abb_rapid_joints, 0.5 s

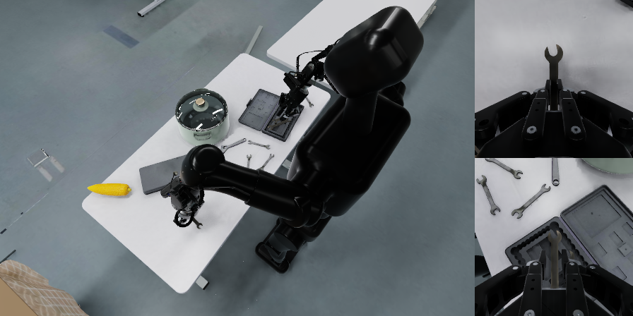R joints 73 -53 -25 84 -112 3 30, 349 -241 87, 20 49 -85, 92 -38 0, 24. L joints -101 28 82 -88 29 -8 -10, 325 369 65, 15 -1 -99, -7 -100 0, 12. Camera -53 507 1113, 34 -37 -86, -75 -66 -1
T_ROB_R: MoveAbsJ [72.9,-52.7,-24.7,83.5,-112.4,2.6,29.8], vmax, fine, tool0;
T_ROB_R: g_MoveTo 23.9;
T_ROB_L: MoveAbsJ [-101.4,27.5,81.8,-87.9,29.0,-7.8,-10.0], vmax, fine, tool0;
T_ROB_L: g_MoveTo 12.3;

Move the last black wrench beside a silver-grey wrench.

T_ROB_R: MoveAbsJ [74.7,-52.1,-27.7,83.6,-111.0,1.3,29.1], vmax, fine, tool0;
T_ROB_R: g_MoveTo 24.8;
T_ROB_L: MoveAbsJ [-104.9,21.5,79.1,-97.6,42.8,-1.1,-7.1], vmax, fine, tool0;
T_ROB_L: g_MoveTo 0.0;
